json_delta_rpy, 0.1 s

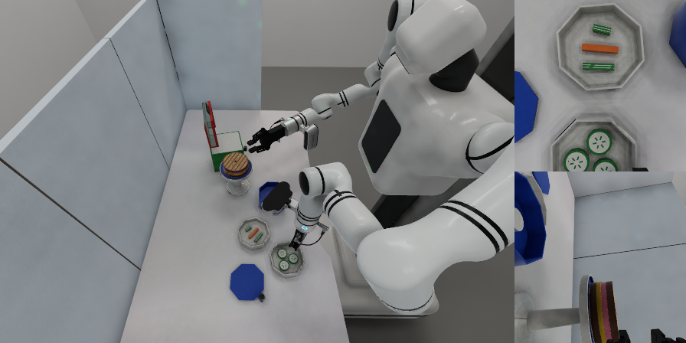R 398 -144 169, 83 56 -8, 13 -4 99, 28. L 252 152 45, 0 0 -100, -58 -81 0, 0. Camera 375 431 730, 0 -64 -77, -100 -1 0

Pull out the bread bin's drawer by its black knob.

{"right": {"position": {"x": 0.2, "y": -4.8, "z": -0.9}, "rotation": {"roll": 2.8, "pitch": 2.1, "yaw": -1.6}}}
